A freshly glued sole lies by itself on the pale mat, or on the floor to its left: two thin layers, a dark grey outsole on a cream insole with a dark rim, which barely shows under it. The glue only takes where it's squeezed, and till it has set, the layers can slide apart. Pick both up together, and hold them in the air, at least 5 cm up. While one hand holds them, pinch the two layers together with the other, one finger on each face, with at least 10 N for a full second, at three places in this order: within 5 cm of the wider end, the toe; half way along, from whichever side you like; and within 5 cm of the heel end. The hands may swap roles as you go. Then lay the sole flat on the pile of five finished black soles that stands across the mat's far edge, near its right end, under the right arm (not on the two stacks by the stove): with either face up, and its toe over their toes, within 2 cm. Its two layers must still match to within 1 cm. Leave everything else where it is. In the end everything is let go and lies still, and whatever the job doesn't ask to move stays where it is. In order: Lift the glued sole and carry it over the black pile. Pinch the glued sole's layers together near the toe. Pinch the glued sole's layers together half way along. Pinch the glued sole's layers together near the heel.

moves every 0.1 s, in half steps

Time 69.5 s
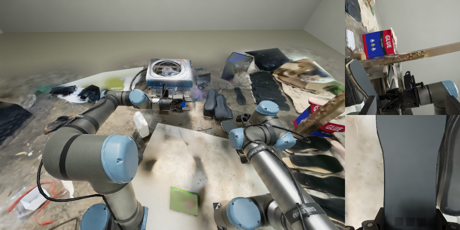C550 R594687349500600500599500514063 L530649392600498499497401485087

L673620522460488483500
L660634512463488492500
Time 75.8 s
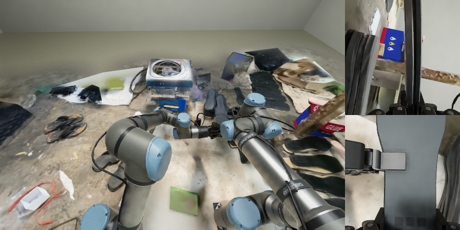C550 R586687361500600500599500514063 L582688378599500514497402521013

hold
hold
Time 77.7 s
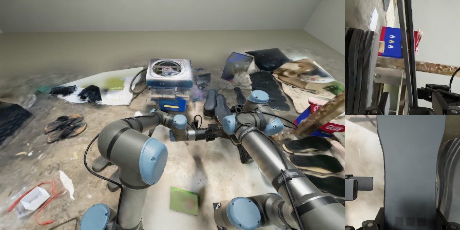C550 R591687366500600500599500514063 L576686373599500513498401513058

R502500525 L498494473512498502500
R497500528 L503496472514500502500
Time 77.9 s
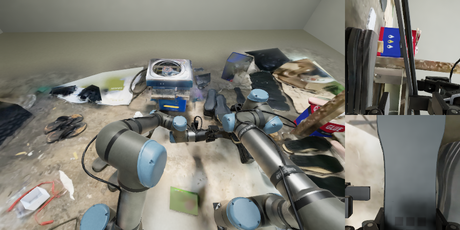C550 R591687368500600500599500514063 L576686371599500514499400509058

R497500532 L503496468514500502500
R497502532 L505496468514500502500
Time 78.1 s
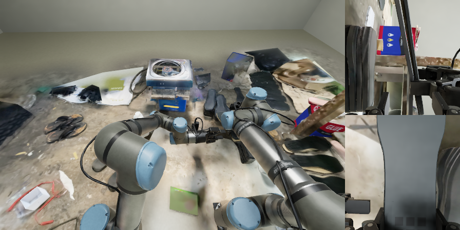C550 R591687371500600500599500514063 L577685368599500514499400504058

R490502527 L511492471510500502500
R482502523 L518490477508500501500
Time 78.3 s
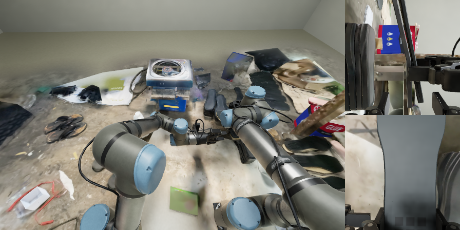C550 R590687374500600500599500514063 L578685365599500514500400501058

R483500516 L516492486
R481500507 L519494495
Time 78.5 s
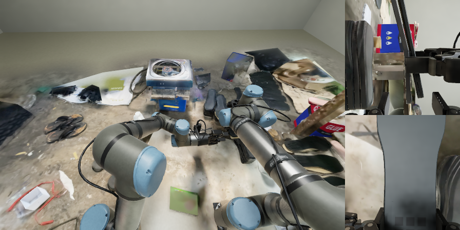C550 R589687375500600500599500514063 L579684364599500514500400500058

R476500498 L522496504
R470500495 L528496504
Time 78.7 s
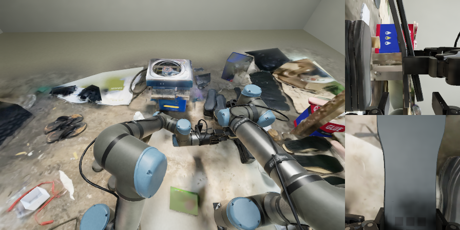C550 R586687375500600500599500514063 L581683364599500514500400500058

R477502494 L523500506
R487502494 L513500504500500500460
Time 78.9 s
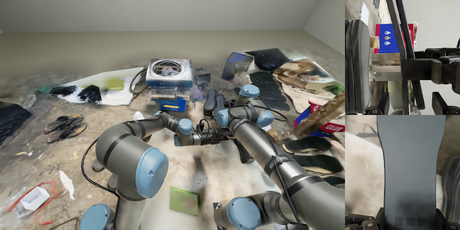C550 R584687375500600500599500514063 L583683364599500514500400500056

R495502495 L506504503500500500460
L500504500500500500460
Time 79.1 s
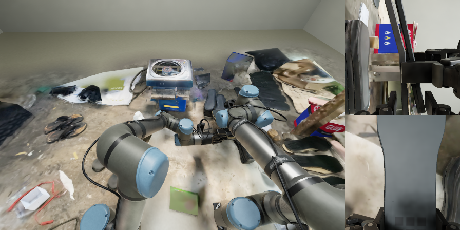C550 R584687375500600500599500514063 L584683364599500514500400499032

L500504502498500500460
L500504500498500500475
